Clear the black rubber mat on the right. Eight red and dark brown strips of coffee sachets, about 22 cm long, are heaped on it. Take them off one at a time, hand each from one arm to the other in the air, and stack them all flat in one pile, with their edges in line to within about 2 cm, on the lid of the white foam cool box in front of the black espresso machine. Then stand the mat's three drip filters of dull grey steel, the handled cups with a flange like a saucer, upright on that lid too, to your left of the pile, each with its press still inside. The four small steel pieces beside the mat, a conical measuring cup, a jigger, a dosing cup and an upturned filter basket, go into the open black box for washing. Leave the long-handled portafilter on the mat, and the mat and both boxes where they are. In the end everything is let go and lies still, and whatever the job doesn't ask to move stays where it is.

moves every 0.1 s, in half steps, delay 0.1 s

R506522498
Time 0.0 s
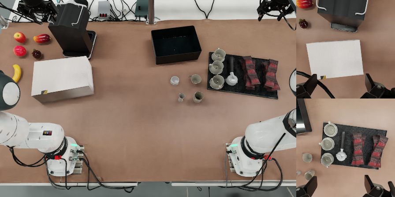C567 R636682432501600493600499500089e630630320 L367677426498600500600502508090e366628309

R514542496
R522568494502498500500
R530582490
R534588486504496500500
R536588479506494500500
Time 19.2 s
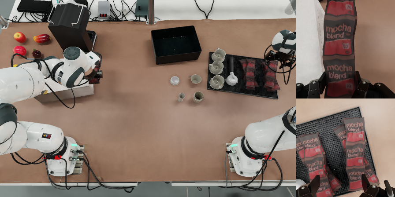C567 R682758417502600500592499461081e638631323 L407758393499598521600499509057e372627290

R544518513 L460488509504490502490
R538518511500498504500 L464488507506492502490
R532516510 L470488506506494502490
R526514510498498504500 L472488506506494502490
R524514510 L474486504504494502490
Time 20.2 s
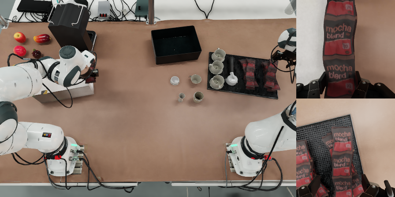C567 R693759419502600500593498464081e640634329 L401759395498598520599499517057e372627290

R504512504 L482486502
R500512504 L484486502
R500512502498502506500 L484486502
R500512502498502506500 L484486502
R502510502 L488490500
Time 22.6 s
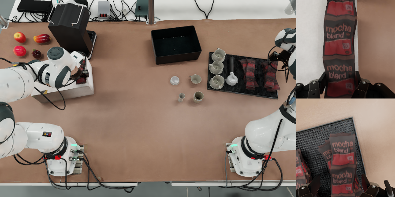C567 R694773426498600499593501463081e642641341 L385760393496598520598500520057e369627287

R518554520 L482524494508506500490
R514540516 L492524498506506500490
R512524514 L494520502504506500490
R512514512 L494516504
R512508512 L496512506
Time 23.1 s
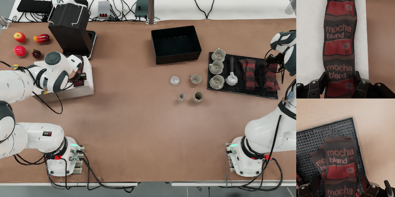C567 R696781428498600498593501463081e643646348 L382763391496597522598500519057e369627287

R512506510 L498510506
R510508510 L498510506
R508508508 L498510506
R506508506502500498460 L498510504502504500528
R504506504500500498460 L498508502502502500528
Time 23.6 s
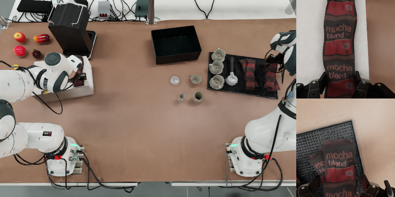C567 R697782429500600499593500464081e644646349 L382764392496597523598500518057e370627288

R502500502500500500460 L500504500502502500528
R500496500500500500460 L500502500500500500520
R500496498500500500460 L500486496500500500508
R500496498500500500460 L498472496
R500474496500500500460 L500450496
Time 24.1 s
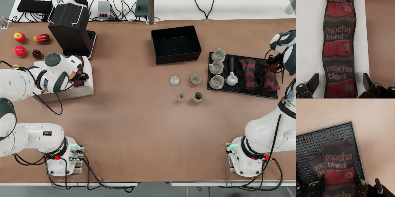C567 R697782429500600500593500464057e644646349 L382765392496597524599500517084e370627289

R498450496 L500430496
R486426494 L512416494498502500500
R470404488498504500490 L524410490500504498500
R442404477498506500490 L548422485500510496500
R420410469496510500490 L564438479498512494500
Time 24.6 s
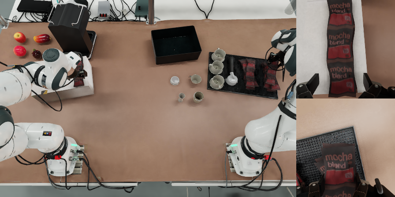C567 R696777432499600502593501464057e643645347 L382757394495597524599502515084e369627283

R405432459494512498490 L576456475498516494500
R397452449494512498490 L580466475496516494500
R397464445494512496490 L584472477496518494500
R399468445494512496490 L584474477494518496500
R401466449496514496490 L584474479494518496500
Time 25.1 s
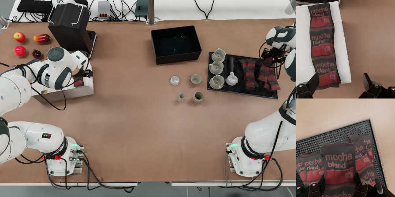C567 R680769431498600501591502459057e638639340 L393752392498597525600501504084e368628278

R401464453498514496490 L584474479494518496500
R403464455498514496490 L584476479494518496500
R403464455500512496490 L586478479494518496500
R403466457500512496490 L586480479492518496500
R403466457500512494490 L588482481492518494500
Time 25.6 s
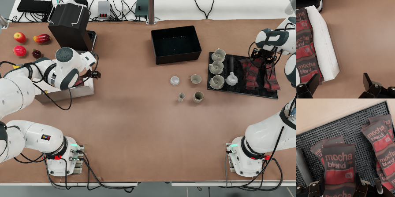C567 R662767428498600499589502453057e633635333 L406749390500596526600502491084e367628277

R405466457500512494490 L588484481492518494500
R405466457502512494490 L590488483490518496500
R405466457502512494490 L590488481490518496500
R407468457502514494490 L590490481490518496500
R409468457502514494490 L592488481490520496500
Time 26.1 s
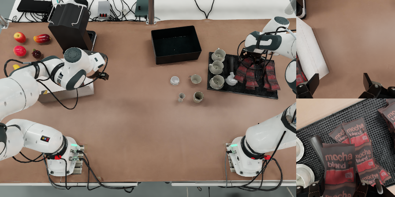C567 R643764426498600499586501448057e631633327 L419746389503596527598502479084e367628279

R411468459502514494490 L590488481490520496500
R413468459502512494490 L590488481488518496500
R413468459502512494490 L590488479488518496500
R415468459500512494490 L590488479488518498500
R415468459500512494490 L590488479490518498500
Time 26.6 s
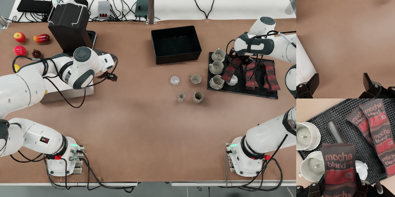C567 R624762423498600500582502443057e628631323 L432745387507597525594502467084e369627284

R417468459500512494490 L590488479490518498500
R417468457500512494490 L588488479490520498500
R419468455498514494490 L588486479490520498500
R421468453498514492490 L586486479490520498500
R421468455498514492490 L586486479490518500500
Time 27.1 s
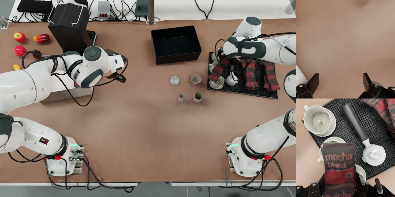C567 R606760421497600500578503438057e625631321 L445743386510597524589502455084e371627289

R423466459500512492490 L586486479490518500500
R423464463500512492490 L586486479490520500500
R424464465500512492490 L586488481492520500500
R424464467500514492490 L584488481492520502500
R424464469500514492490 L584488481492520502500
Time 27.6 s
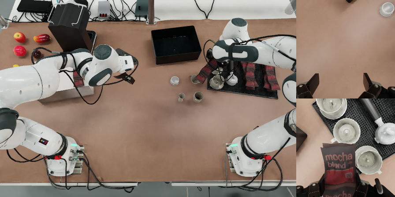C567 R587757417496600500575503434057e622630320 L459742384514597521583501444084e374627295

R424466471500514490490 L582488481492520504500
R424468473500514490490 L582486483494520504500
R424470475500514490490 L582486483494520504505
R424474479500514490490 L582486483494520504505
R424478483500512490490 L582486483494520504505
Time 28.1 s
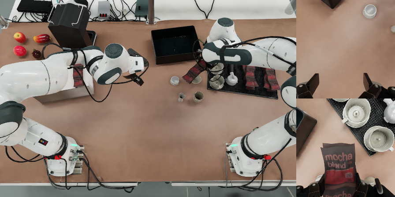C567 R570753413496600500570503429057e620630319 L472740382516597519576500435087e378628301

R424482485498512490490 L582486483494520504500
R422486487498514490490 L582488483494522504500
R422486489500514490490 L582488483494522504500
R420486491500514488490 L582492485494520504500
R420486491500514488490 L582496487496518504500
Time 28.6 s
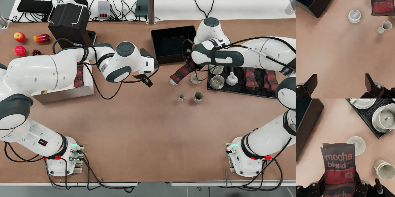C567 R552750410495600499566503425057e616632321 L485739381518597516567500425090e383629308

R420486487500512488490 L578510495496516504500
R424486485502512490490 L572520499494512504500
R450490489502510490490 L554520499494508504500
R460490485502508490490 L544524503494504504500
R470490484502508488490 L538524503496502504500
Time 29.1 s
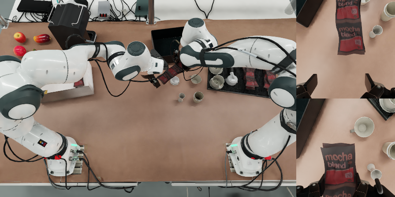C567 R536749406495600498562502422057e611634324 L496741382519597514560500420090e388633317

R472490484502506488490 L534520502
R478490484504506488490 L530516500
R482492486504506488490 L528512500
R490494488504506490490 L526508498
R494494488504504490490 L524506498
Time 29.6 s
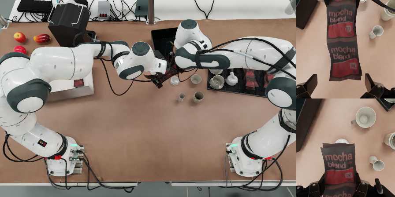C567 R529749403496600498561501421057e608635325 L499746383518598512557499418090e391635322

R496494490504504490490 L524504498
R496492490504504490490 L522504498
R496492490504506490490 L522504498500494500500
R496492490504506490490 L522504498500494500500
R500492494504504488490 L522502496500494500500
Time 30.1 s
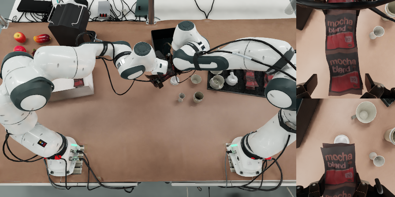C567 R526749401495600498561501421057e608635325 L500748384518598512557499418090e392637324

R506494496504504488490 L520498496500494502500
R510494500504504488490 L518496494500494502500
R512494502504504490490 L516494494500494502500
R512494502504506490490 L514494492500494502500
R512492502504506490490 L514494492500494502500
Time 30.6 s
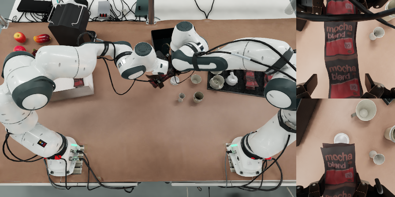C567 R525749400496600498561500421057e607635325 L501749385518598512557499418090e393637325

R510492500504504492490 L512496492
R506494500504502494490 L506498494
R504496498
R504498498
R504498500 L496500502
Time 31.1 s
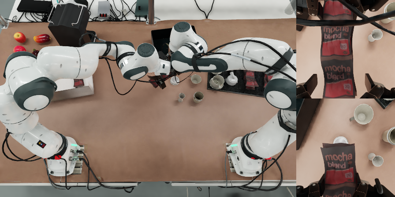C567 R525748400500600500560500420057e607635325 L503748384517598512559500419090e394638324

R504498500
R504498500
R504498500
R504498500
R504498500
R504498500
R504498500
L500500500500500500460
L500500500500500500460
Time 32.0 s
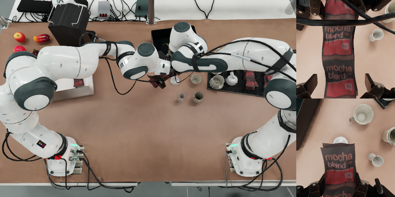C567 R526748400500600500560500420057e607635325 L503748384517598512559500419089e394638325

L500500500500500500460
L500500500500500500460
L500500498500500500460
L500500498500500500460
R500498498500500502520 L500500498500500500460
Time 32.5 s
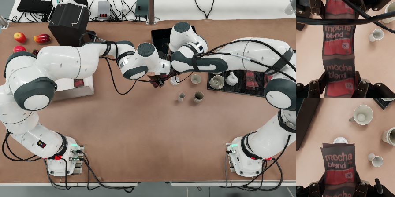C567 R526748401501600500560499420057e607635325 L503748384517598512559500419057e394638325

R500498498500500502520
R500498498500500502520
R500500498500500500514
R516490508 L486500492
R532482518 L474498484
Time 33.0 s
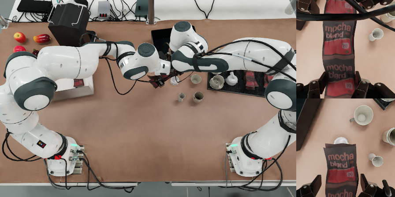C567 R526747401500600501560500420076e608635324 L503748383517598512559500419057e394638324

R554472529 L454498471
R570466535498496500500 L441494463
R584476529496490500500 L425488463502494496490
R590490519496488502500 L417484463502490494490
R592506509496484502500 L408482473502486494490
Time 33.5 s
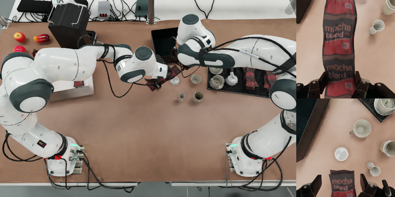C567 R536741407501600502560501420076e611633322 L497751379515598511559500420057e392636322

R590518501494484504500 L404482481502484494490
R586522499496484504500 L404484493502480494490
R584522501496484506500 L406486503504476494490
R582522503498484506500 L410486509504474494490
R582522503498484508500 L412488511504472494490
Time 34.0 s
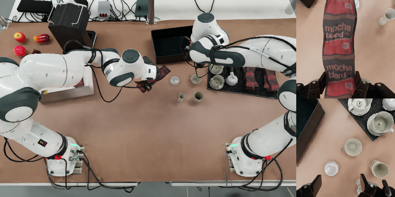C567 R555744410504600501567498426076e617631318 L483751378513598513567500426057e385631313

R582520505498484508500 L412488511502472494490
R582520505498484508500 L414486513502470494490
R582520507498482508500 L412486513504470492490
R580520507500482508500 L414486513504470492490
R580520507500484508500 L414486513504470492490
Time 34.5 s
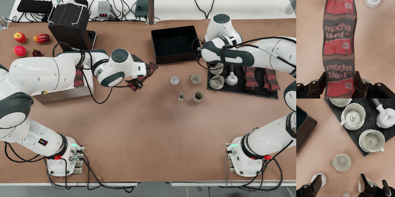C567 R573747412504600500575497433076e621629315 L469752380511598515578501437057e381629307

R580520507500484508500 L412486513504470494490
R580518509500484508500 L414484513504470494490
R580518511500484508500 L414484513506470492490
R580518511500484508505 L416486513506470492490
R580518511500484506505 L414486511506470492490
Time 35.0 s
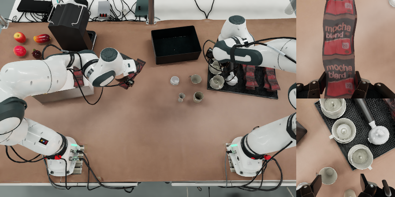C567 R591751413503600500581497441076e625629313 L455752384508598516587502451057e377628302

R580518511500484506505 L414486511504470492490
R580518513500484506500 L416486511504470492490
R582518515502484506500 L416486513506468492490
R582518515502484506500 L416486513506468492490
R584518515502484506500 L416486513506470492490
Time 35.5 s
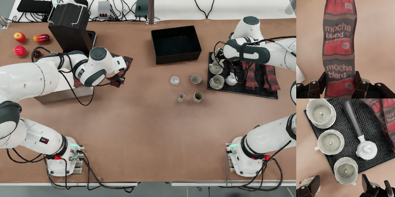C567 R608754415503600499586497449081e627629314 L441753386505598518594502466057e374627297

R584518515502482506500 L416486511506470494490
R584520517502482506500 L418486511506470494490
R584522519502484504500 L418486511506470494490
R584524521502484504500 L418486511506470494490
R584526523502484504500 L416486513506470494490
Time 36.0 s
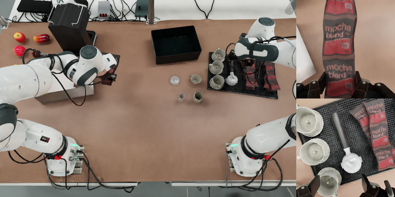C567 R626756416502600499591498458081e630629314 L428754389501598518598502482057e372627293

R586530527500484504500 L416486513506470494490
R588534529500484504500 L416486511506470494490
R588538533500484504500 L416486511508472494490
R586538535500484502500 L418488511508472494490
R561532537500488502500 L438486507508478494490
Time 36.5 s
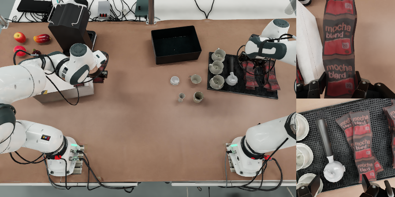C567 R642759416501600500594499467081e632629316 L414754392498598518600502498057e371627291

R555528537500490502500 L444486505508480496490
R549526539500490502500 L452486505508482496490
R547524537500490502500 L452486505508484496490
R544524535500492502500 L456486505508486496490
R540524535500494504500 L460486503508488496490
